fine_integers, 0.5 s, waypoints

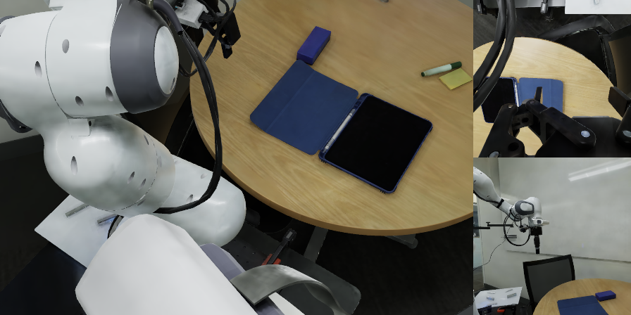R 350 177 296, 2 -15 -99, 0 99 -15, 88. Camera -333 -362 1120, 48 34 -81, 57 -82 0
34974,17665,29633,-65,31162,-2273,8820

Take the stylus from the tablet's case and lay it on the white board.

36253,13945,26518,2740,31741,-1152,8820
